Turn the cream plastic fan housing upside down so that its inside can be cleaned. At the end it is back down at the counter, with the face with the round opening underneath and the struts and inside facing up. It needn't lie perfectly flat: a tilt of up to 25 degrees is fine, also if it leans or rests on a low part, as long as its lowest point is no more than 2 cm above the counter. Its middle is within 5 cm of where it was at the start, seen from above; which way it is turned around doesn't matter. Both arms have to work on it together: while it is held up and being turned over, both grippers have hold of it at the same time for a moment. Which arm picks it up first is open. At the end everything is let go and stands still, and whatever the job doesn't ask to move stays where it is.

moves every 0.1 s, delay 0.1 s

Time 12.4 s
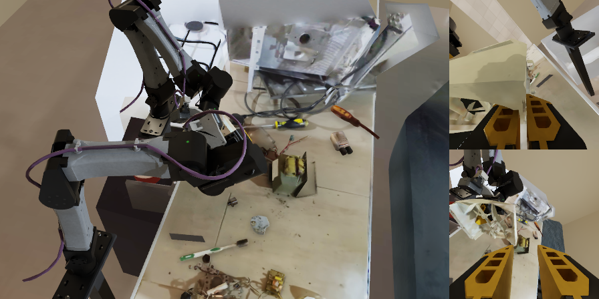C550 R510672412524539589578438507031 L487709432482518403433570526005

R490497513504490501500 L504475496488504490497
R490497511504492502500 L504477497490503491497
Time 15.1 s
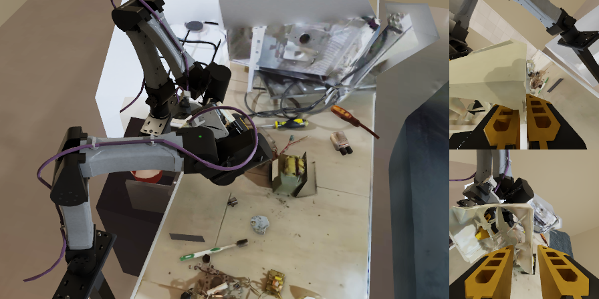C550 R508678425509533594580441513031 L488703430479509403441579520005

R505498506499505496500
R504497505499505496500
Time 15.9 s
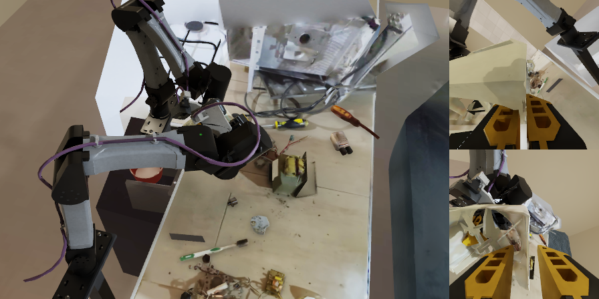C550 R510679430511533594579440512031 L488703430479509403441578520005

R499497500498503497500
R499498499498503498500
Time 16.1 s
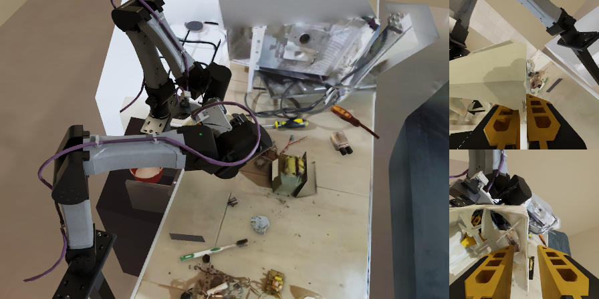C550 R510679430511532594579440511031 L488703430479509403440578520005

R498498499498503498500
R498498499499503498500
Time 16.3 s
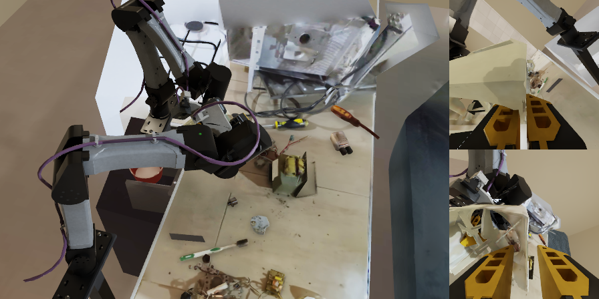C550 R510679430512533594579439511031 L488703430479509403440578520005

R499498499
hold
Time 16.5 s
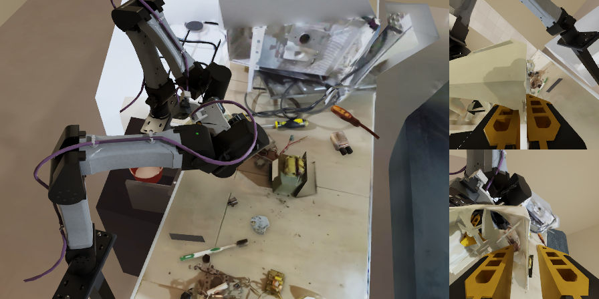C550 R510678430514533593578438511031 L488703430479509403440578520005

hold
hold
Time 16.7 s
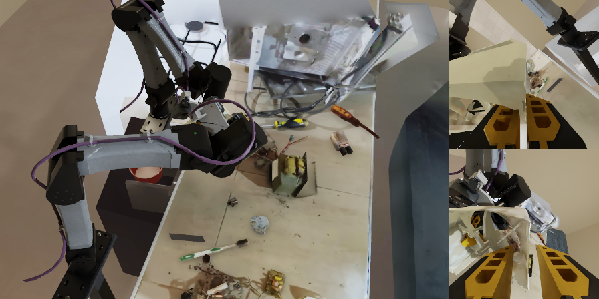C550 R510678430514534593578438510031 L488703430479509403440578520005

hold
R500500500500500500470
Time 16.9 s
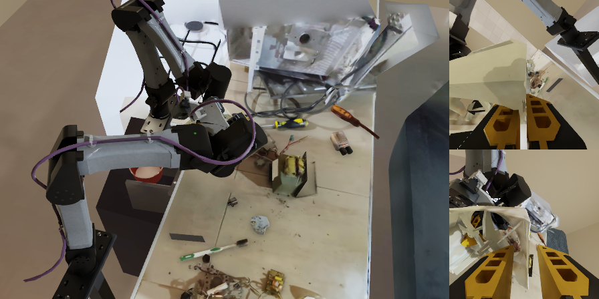C550 R510678430514534593578439510031 L488703430479509403440578520005

R500500500500500500470
R501500500500500499489
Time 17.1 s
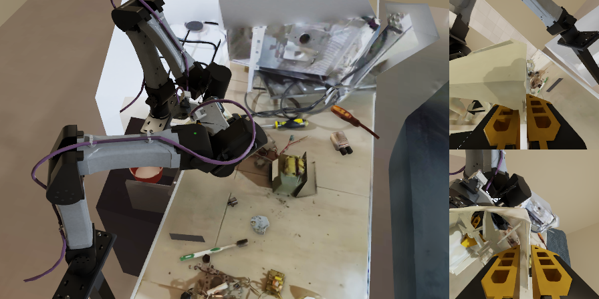C550 R510678430514534593578439510008 L488703430479509403440578520005

hold
hold
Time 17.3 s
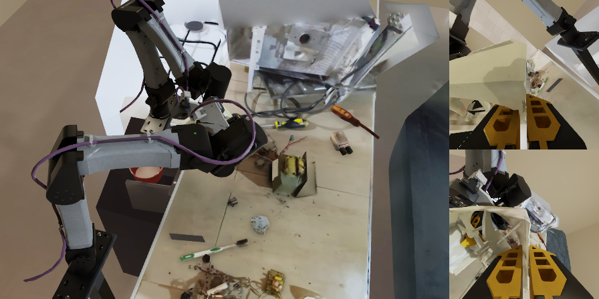C550 R510678430514534593578438510005 L488703430479509403440578520005

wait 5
L500500500500500500529
L500500500500500500529
L500500500500500500520
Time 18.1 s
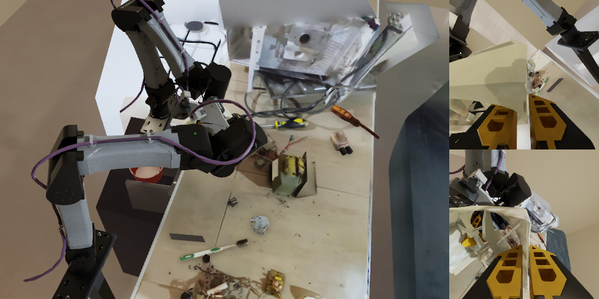C550 R510678430515534593578438510005 L488703430479509403441578520022

R500498500 L499503500
R500498500 L499503501
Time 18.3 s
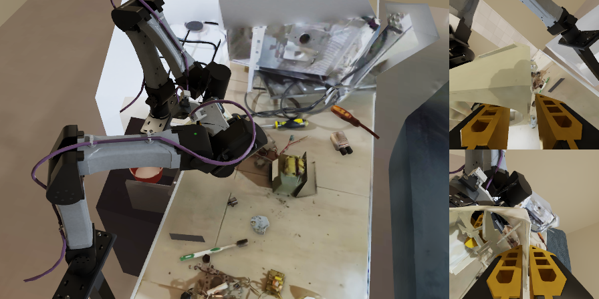C550 R510679430515534593578439510005 L488702430479508403442579519032

R500498500 L500503501
R500498500 L502503508
R500498500 L503502516
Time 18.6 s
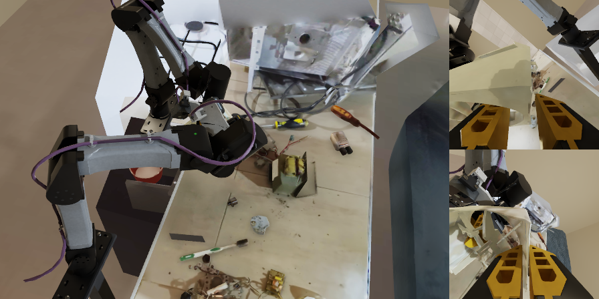C550 R510679430515534593578439510005 L488702430480508402442579519032

R500498500 L506500528502498504500
L505499537502498506500
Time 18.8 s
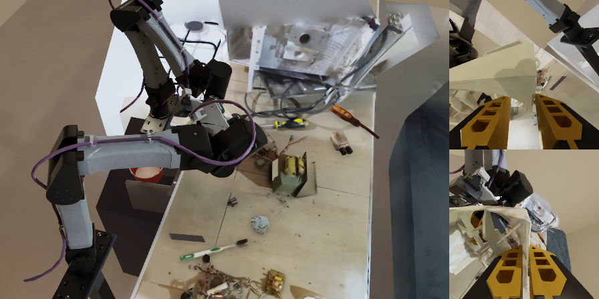C550 R510679430515534593578438510005 L490701433483508402443580517032

L503500538504495512500
L502501536505490516500
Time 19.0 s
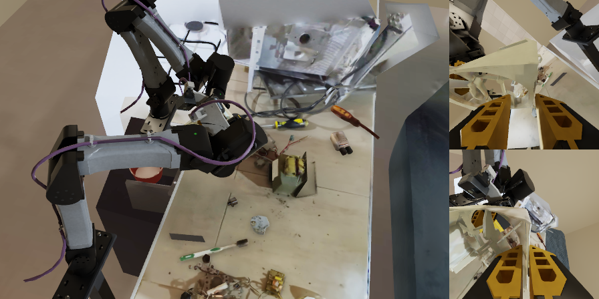C550 R510678430515533593577437510005 L493699439487508401442580514032

R498506501499502505497 L501502531505488521500
R497511502499505508497 L501505528506486525500
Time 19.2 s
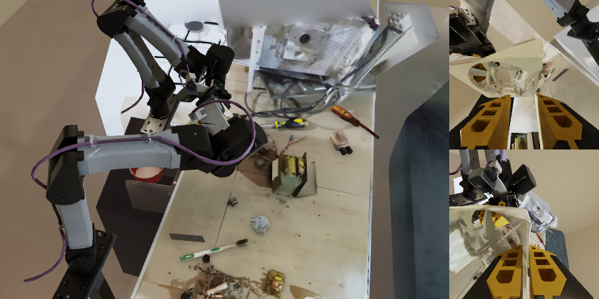C550 R510678430515533593577437510005 L495696444495508400440579510032

R497518504497510513497 L503509527506484529500
R498521505496514516497 L506509526506483530500
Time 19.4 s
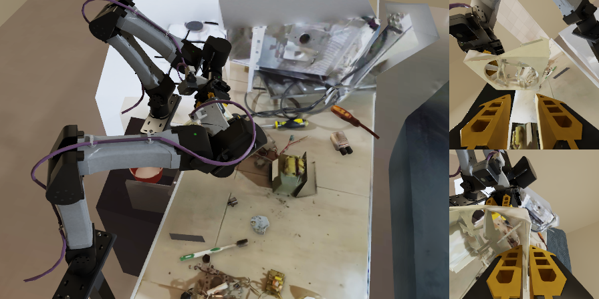C550 R510680430515535593580441509005 L496695449502509400435576505032

R501519506496517517497 L508507526506481530500
R503518505496520517497 L510505526505480530500
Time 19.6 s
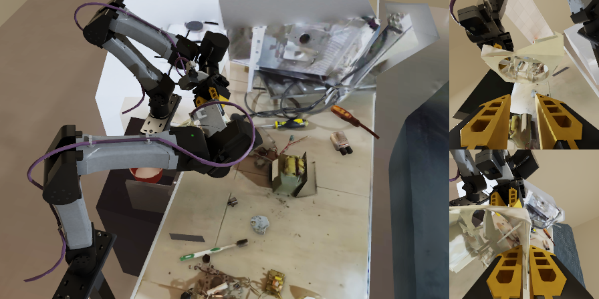C550 R508684432517539591585448506005 L497694453511512401428570500032

R504519506496522518497 L509506526505480530500
R505520506496523519497 L509506526504480530500
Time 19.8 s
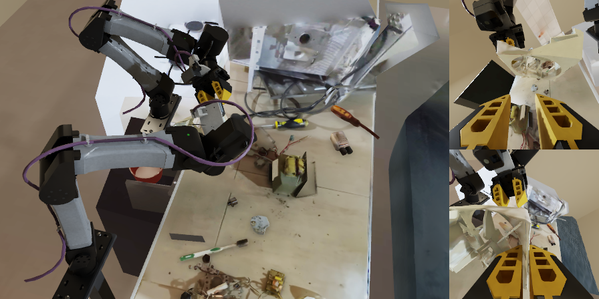C550 R507688433520543588590457501005 L500692457520515403423564493032

R506519506496523519497 L509506526504480530500
R506519506496524519497 L508506526504479529500
